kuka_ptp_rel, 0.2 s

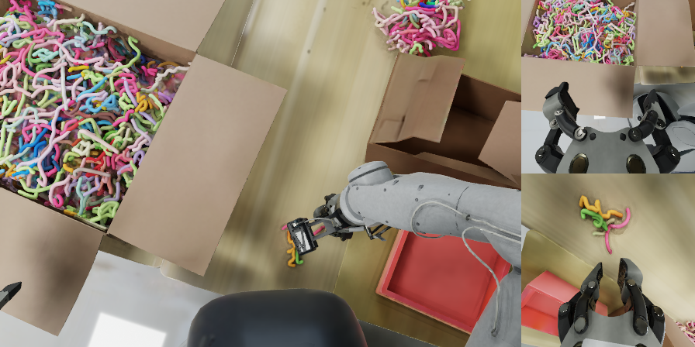R joints 26 -63 -60 -101 -31 -27 14, 344 -143 63, -8 25 -97, 94 34 1, 27. L joints 122 -65 -164 -129 -3 -40 -82, 247 455 331, 75 -29 -60, -35 -94 2, 121. Camera 186 4 1259, 22 -1 -98, -2 -100 0

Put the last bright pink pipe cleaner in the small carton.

R: PTP_REL {A1 -3.56, A2 -1.47, A3 0.14, A4 2.01, A5 -0.71, A6 1.72, A7 -0.37}
R: GRIP(27.9)
